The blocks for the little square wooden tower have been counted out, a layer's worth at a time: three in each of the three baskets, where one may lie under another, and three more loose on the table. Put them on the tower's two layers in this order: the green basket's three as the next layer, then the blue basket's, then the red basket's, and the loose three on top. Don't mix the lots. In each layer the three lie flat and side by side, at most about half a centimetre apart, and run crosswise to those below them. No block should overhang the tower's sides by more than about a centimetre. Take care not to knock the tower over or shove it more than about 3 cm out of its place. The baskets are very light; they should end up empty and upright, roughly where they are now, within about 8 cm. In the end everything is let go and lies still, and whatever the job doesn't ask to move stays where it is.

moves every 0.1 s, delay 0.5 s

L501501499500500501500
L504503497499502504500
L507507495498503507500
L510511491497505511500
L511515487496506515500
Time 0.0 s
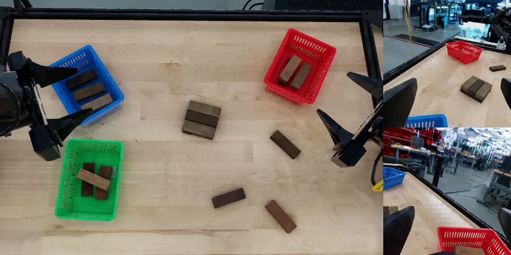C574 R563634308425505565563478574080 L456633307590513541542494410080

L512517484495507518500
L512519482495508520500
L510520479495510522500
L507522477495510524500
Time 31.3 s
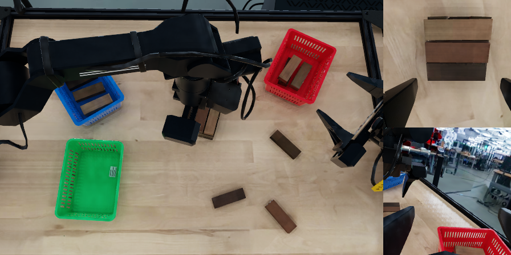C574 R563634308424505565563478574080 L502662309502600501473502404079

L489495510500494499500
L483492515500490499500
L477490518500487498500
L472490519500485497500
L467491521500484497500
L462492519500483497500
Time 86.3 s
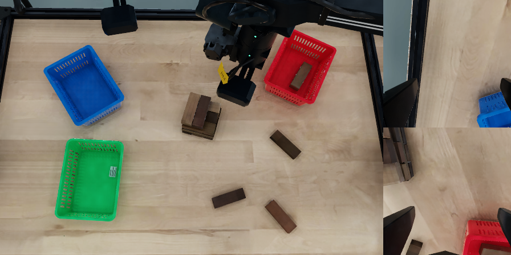C574 R531657327501600499540501592079 L465652358501600502519501402079

R531506500500504500500
R519504499
R508502499
hold
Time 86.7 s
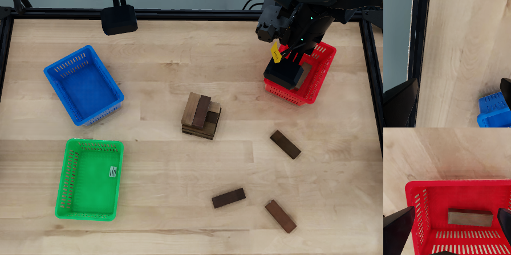C574 R555658334501600499549501587079 L465652358501600502519501402079

hold
hold
hold
hold
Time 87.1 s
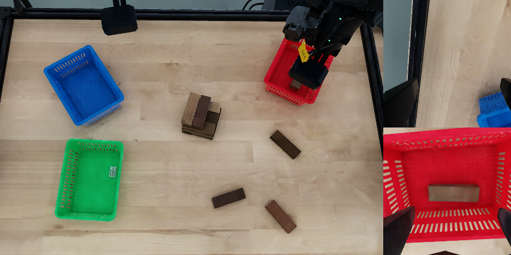C574 R566660335501600499553501585079 L465652358501600502519501402079

hold
R500506501
R499512500
R499515500
R499515499
R500515500
R500515500
R500515500
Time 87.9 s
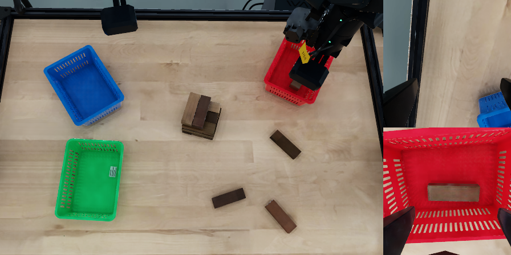C574 R566662335501600499553501585079 L465652358501600502519501402079

R499515500
R499515500
R500514500
R500508500500500500479
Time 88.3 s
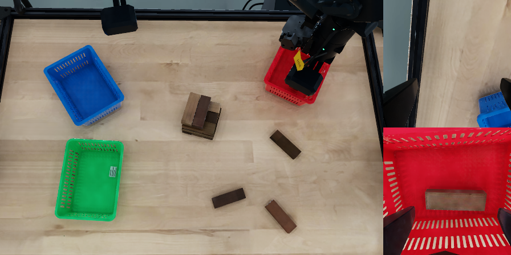C574 R566668334501600499553501585079 L465652358501600502519501402079

R500503500500500500479
R500500500500500500486
R500500500500500500490
R500500500500500500490
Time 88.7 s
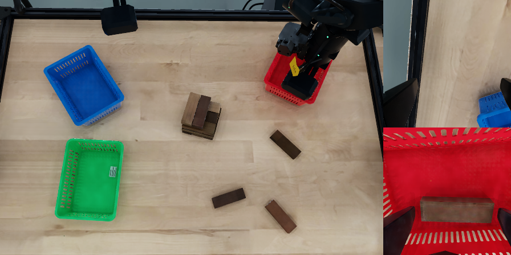C574 R566673334501600499553501585079 L465652358501600502519501402079

R500500500500500499490
R500494500
R501488500
R500485500
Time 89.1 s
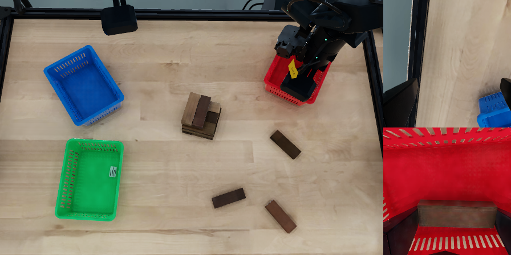C574 R565675334501600499553501585069 L465652358501600502519501402079

R500485500
R500485500
R500486501
R500486500
R500485500
R500485501
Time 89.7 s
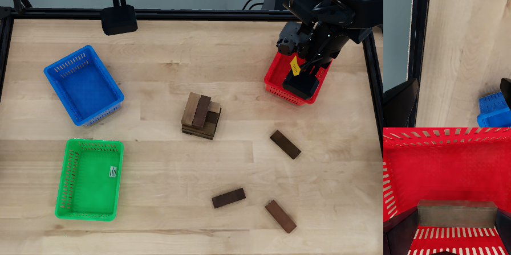C574 R565671334501600498552501585069 L465652358501600502519501402079

R501485500
R501485500
R500485500
R500491501
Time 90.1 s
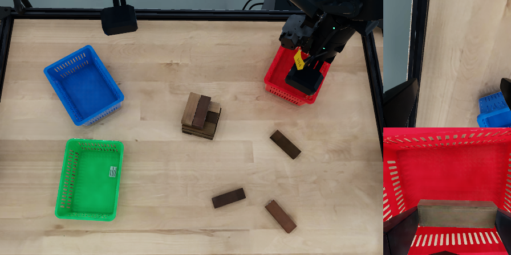C574 R565665334501600498552501585069 L465652358501600502519501402079

R500497501
hold
hold
R494499501
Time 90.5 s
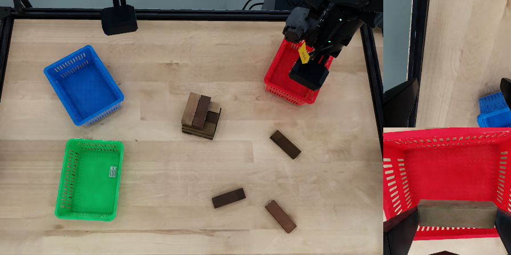C574 R565659334501600498552501585069 L465652358501600502519501402079

R477496498500497501490
R454494493500493501490
R436494484500491500490
R424495473500490501490
R420498461500489501490
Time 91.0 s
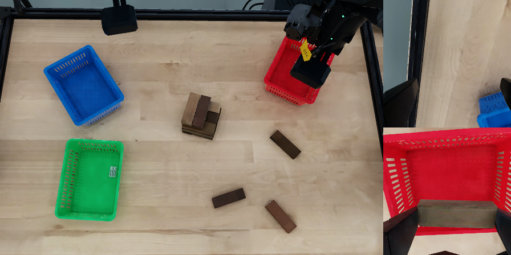C574 R565658334501600499552501585069 L465652358501600502519501402079

R425501453500489500490
R437503450499490500490
R453504455500492500490
R472503471500496500490
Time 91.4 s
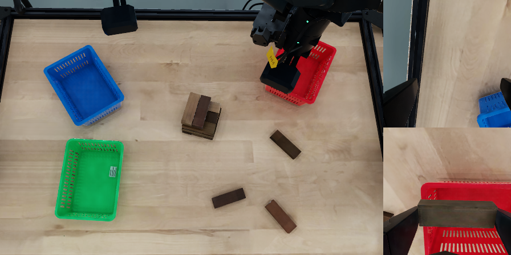C574 R549656331501600499546500589069 L465652358501600502519501402079

R489501487
hold
hold
hold
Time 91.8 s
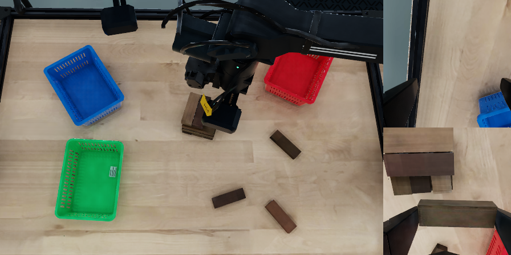C574 R518657311501600500530500595069 L465652358501600502519501402079

hold
hold
hold
R500506501
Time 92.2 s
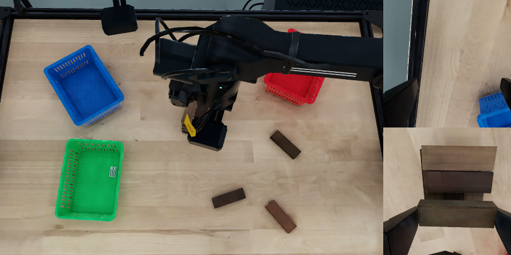C574 R514658306501600499528500596069 L465652358501600502519501402079

R499511501500499500490
R500508501
R500507500
R500508500
R498507501
R497505501
R498503501
R499503500
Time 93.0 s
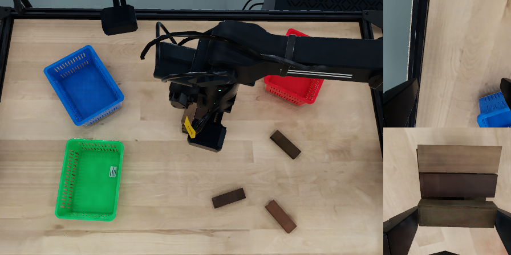C574 R514661306502600499528500596069 L465652358501600502519501402079

R499501500500500500514
R500501500500500500512
R499501500500500501509
hold
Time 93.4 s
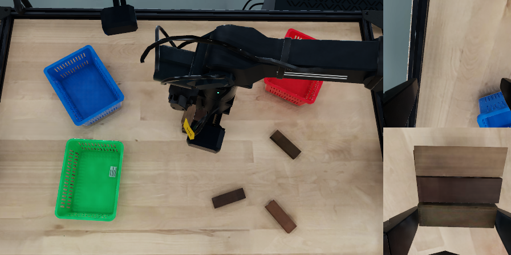C574 R513663306502600499528500596069 L465652358501600502519501402079

hold
hold
hold
R500494501
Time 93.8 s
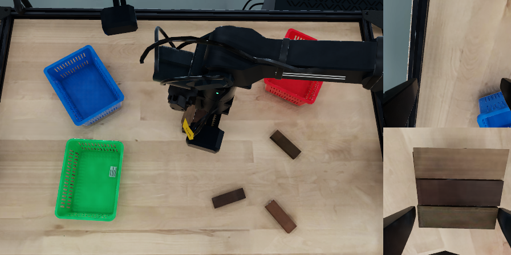C574 R513664306502600499528500596078 L465652358501600502519501402079

R501488500
R500485500
R500485500
R500485500
R500488499
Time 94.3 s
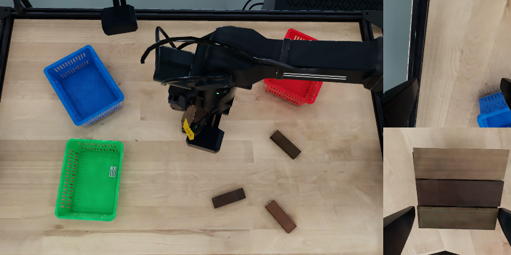C574 R513664306501600500528500596079 L465652358501600502519501402079

R500494499
hold
hold
hold
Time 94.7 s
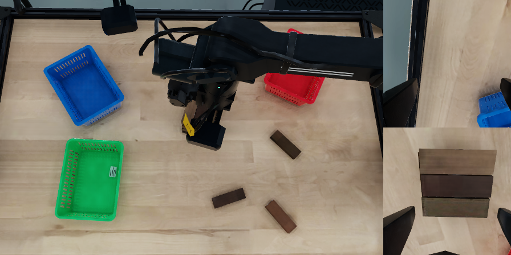C574 R513658306501600500528500596079 L465652358501600502519501402079

R501500495500497500500
R503502483500492500500
R506504466500485500500
R512506450500477500500
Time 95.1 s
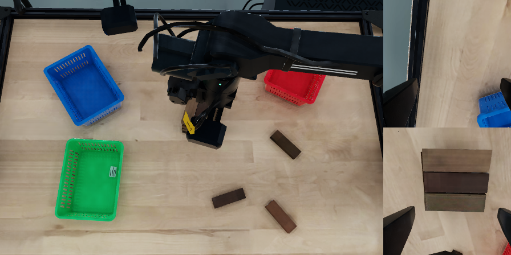C574 R513656306501600500528500596079 L465652358501600502519501402079

R519509441501472499500
R527511437501468500500
R535514437501467500500
R541515441500466500500
R545517449500467499500
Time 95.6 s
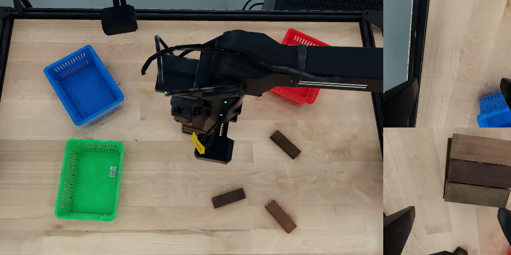C574 R515657297501600500513500599079 L465652358501600502519501402079

R545516458500470500500
R541515468500474500500
R532511478500481500500
R519507488500488500500
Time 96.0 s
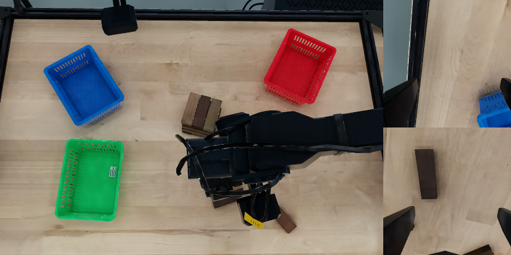C574 R528661273501600500469500595079 L465652358501600502519501402079

R507502496500495500500
R502501500
hold
hold
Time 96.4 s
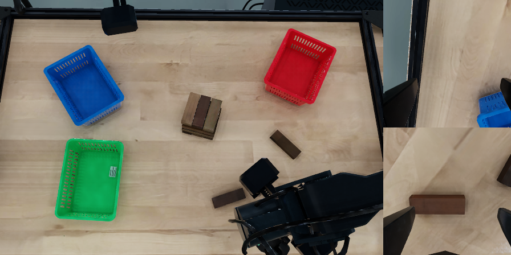C574 R545667258502600500435501576079 L465652358501600502519501402079

hold
hold
R501504500500502500500
R500508500500504500500
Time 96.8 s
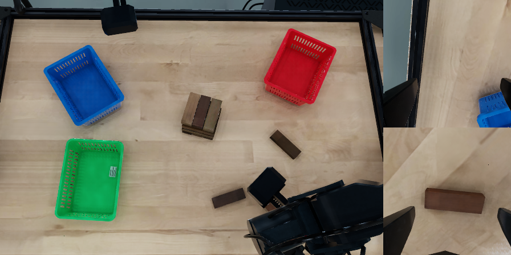C574 R548668256502600501429501571079 L465652358501600502519501402079

R500511500500505500500
R501510500500504500500
R501509500500503500500
R501508501500503500500
R500505500
R500504500
R500505500
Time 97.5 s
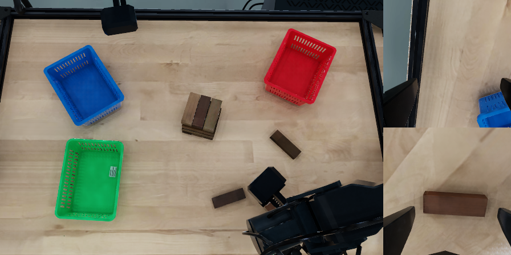C574 R548671256501600500433501574079 L465652358501600502519501402079

R500505500
R500505500
R500505501
R500505501
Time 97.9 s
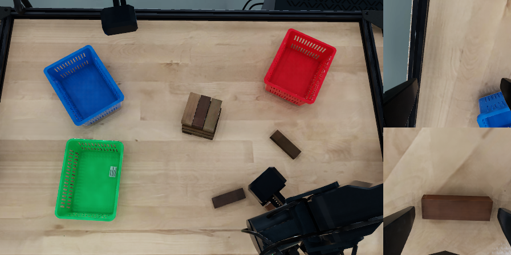C574 R549673256501600500435501576079 L465652358501600502519501402079

R500503500
R500502500500501500479
R500501500500501500479
R500500500500500500486
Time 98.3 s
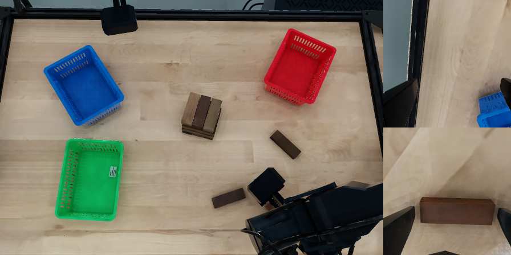C574 R549675256501600500435501576079 L465652358501600502519501402079

R500500500500500500490
R500501500500500499490
R500501500500500499490
R500494500
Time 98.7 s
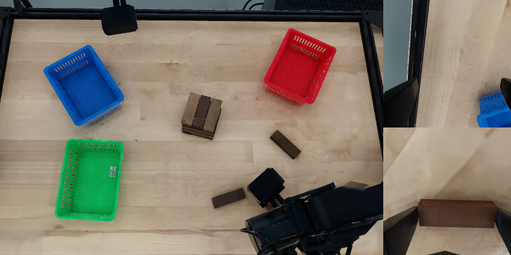C574 R549676256501600500435500576070 L465652358501600502519501402079

R500488500
R499490500
R500496500
hold
hold
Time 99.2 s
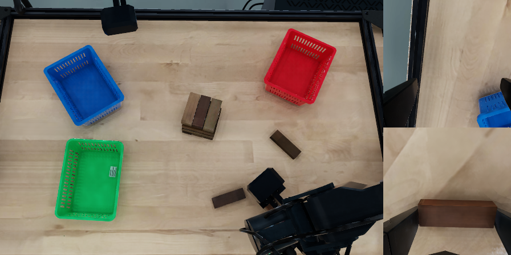C574 R549676256501600500436501576068 L465652358501600502519501402079

hold
R497499501
R491496503500498501490
R482493507501495501490
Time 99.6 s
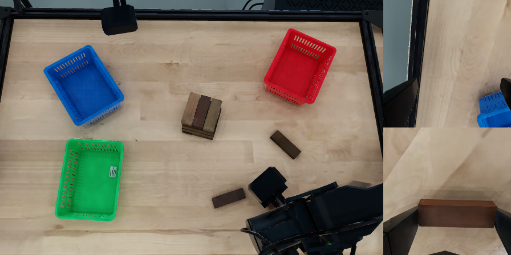C574 R549673256502600501436501577068 L465652358501600502519501402079

R474489511501492500490
R467486515500491500490
R463484521500489500490
R461483527501488500490
R460483532501487500490
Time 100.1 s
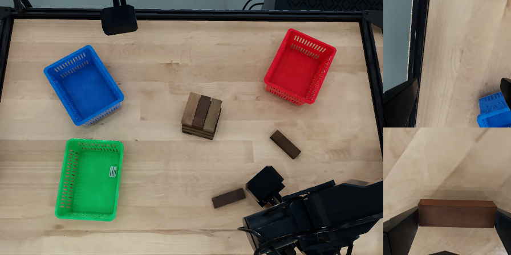C574 R546672257501600500434501575068 L465652358501600502519501402079

R461483537501486500490
R463483541501486500490
R467484544501486500490
R473486545501487500490
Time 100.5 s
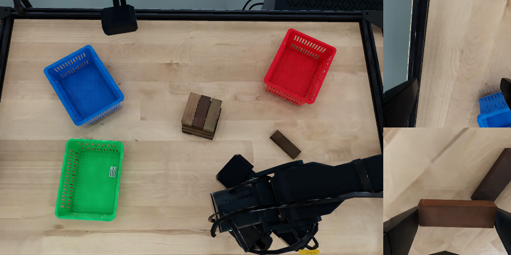C574 R533667263501600500425501566068 L465652358501600502519501402079

R478488545501488500490
R483490543501489500490
R488492537501490500490
R492494532501491500490
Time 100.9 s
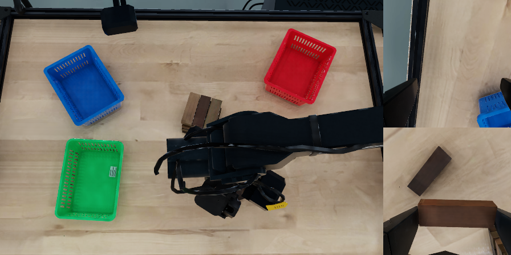C574 R517660278501600500414501550068 L465652358501600502519501402079

R495496524501494500490
R498498514500496500490
R499499505
hold
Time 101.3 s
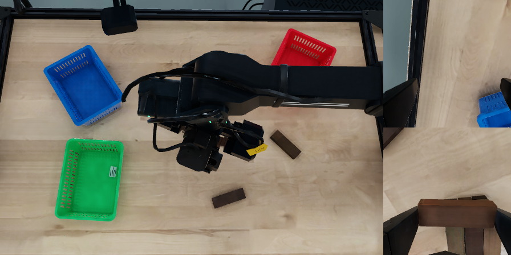C574 R508656295501600500407501536068 L465652358501600502519501402079

hold
hold
hold
hold
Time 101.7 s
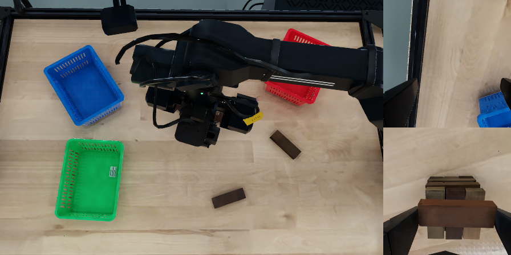C574 R506655303501600500404501528068 L465652358501600502519501402079

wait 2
R500504499
R500508499
R500509499
R500507500
R500507500
R500507500
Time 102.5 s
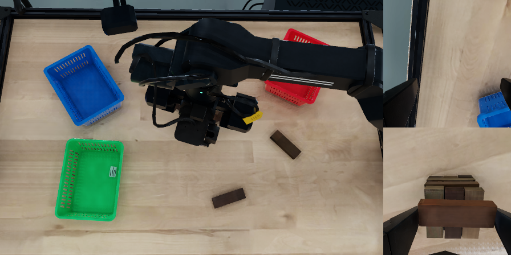C574 R506655303501600500404501528068 L465652358501600502519501402079

R500504500
R500503500
R500504501
R500504500
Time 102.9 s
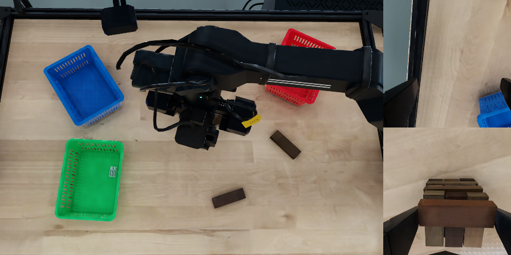C574 R506658303501600500404501528068 L465652358501600502519501402079

R500502500500499500514
R500502500500499500512
R501502500500500499509
hold
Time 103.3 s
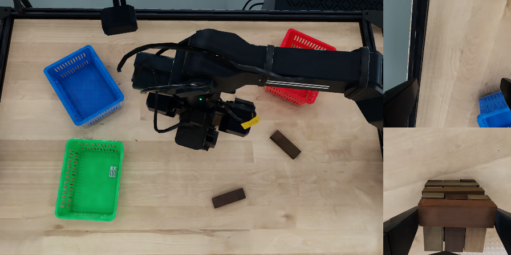C574 R506660303501600500404501528068 L465652358501600502519501402079

hold
hold
hold
R500494500
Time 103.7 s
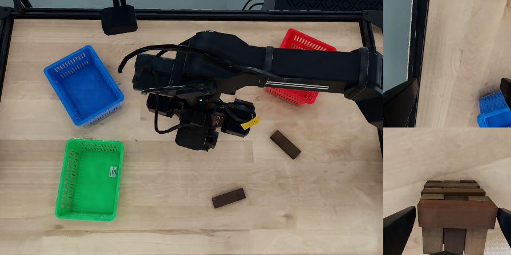C574 R506661303501600500404501527078 L465652358501600502519501402079

R501488500
R500484500
R500491499
R499497500
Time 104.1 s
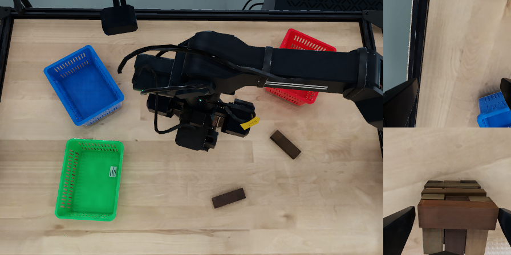C574 R506661303501600500404501527079 L465652358501600502519501402079

hold
hold
hold
hold
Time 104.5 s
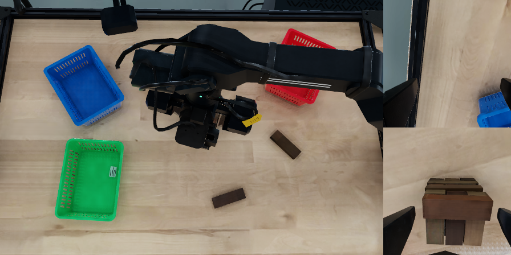C574 R506657303502600500404501527079 L465652358501600502519501402079

R500501495500498501500
R502504483500493500500
R506509467501486500500
R510512453501480500500
R516515446500477500500
R522517445500475500500
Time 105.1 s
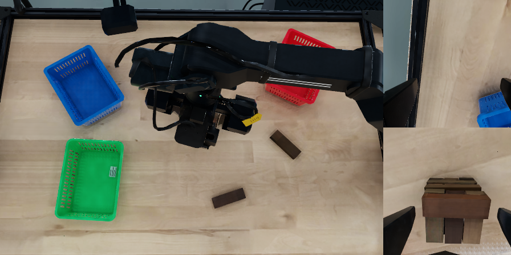C574 R506656303501600500404501527079 L465652358501600502519501402079

R527518449501476500500
R528517456500478500500
R524513468500483500500
R516509481500489500500
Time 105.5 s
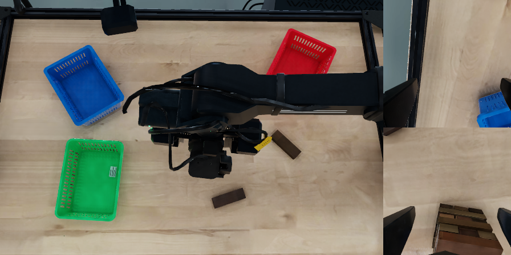C574 R509660288501600501400501506079 L465652358501600502519501402079

R507503493500496500500
hold
hold
hold
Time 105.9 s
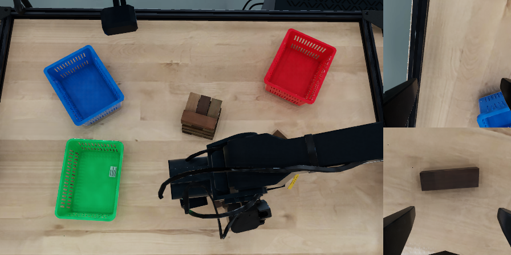C574 R520666269501600501403501474079 L465652358501600502519501402079

hold
R498504499
R497509499
R497510498
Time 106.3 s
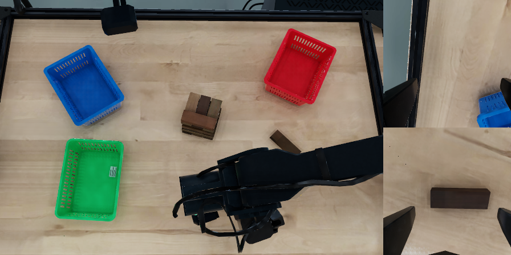C574 R523668266501600501405501468079 L465652358501600502519501402079

R499508499
R499507500
R500508500
R500508499
R500508499
R500506500
R501506501
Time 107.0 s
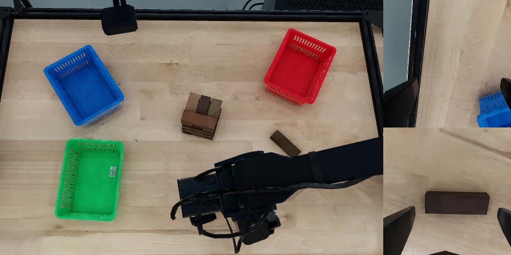C574 R522671266501600501405501468079 L465652358501600502519501402079

R501506500
R500505500
R500505500
R500504500
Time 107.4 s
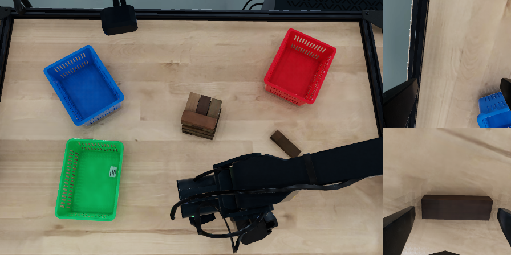C574 R522674266501600501405501468079 L465652358501600502519501402079

R500503500500501500479
R500501500500500500479
R501501500500500499487
R500501500500500500491
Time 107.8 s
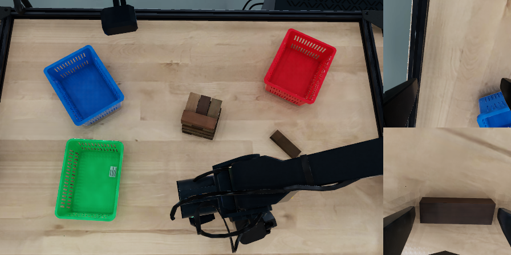C574 R522675266501600501405501468079 L465652358501600502519501402079

R500501500500500500491
R501501500500500499491
R501494500
R500488500
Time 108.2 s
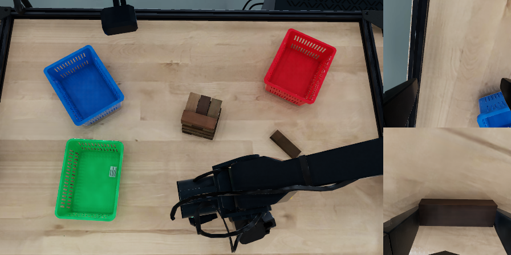C574 R522676266500600501405501468067 L465652358501600502519501402079

R499490500
R500496500
hold
hold
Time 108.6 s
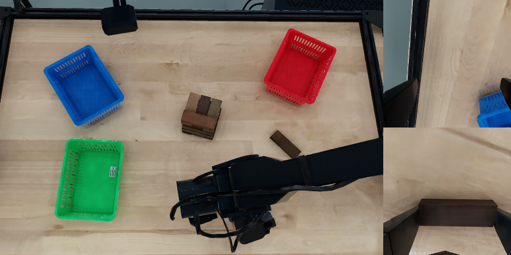C574 R522676266501600501405501468067 L465652358501600502519501402079

hold
R497498503500501501490
R490492511500505501490
R483484523500510500490
